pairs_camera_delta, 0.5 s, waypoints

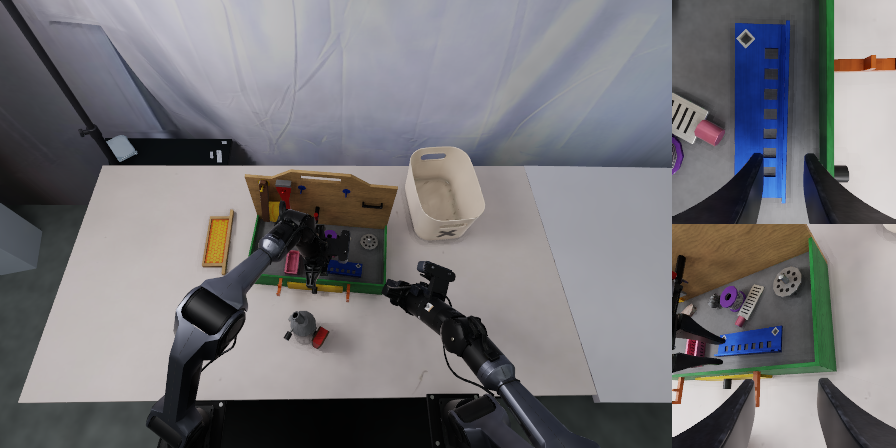R 144 145 851, -38 -22 90, 84 32 43, 39. L -31 112 965, 23 50 83, -12 87 -48, 26. Camera 988, 2 -48 -88

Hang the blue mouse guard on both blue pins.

R: position x=-1 y=+1 z=+1 rotation rx=-0.2 ry=+0.0 rz=-0.3 grip=+1 | L: position x=+6 y=+11 z=+15 rotation rx=+0.8 ry=+0.0 rz=-0.4 grip=-1
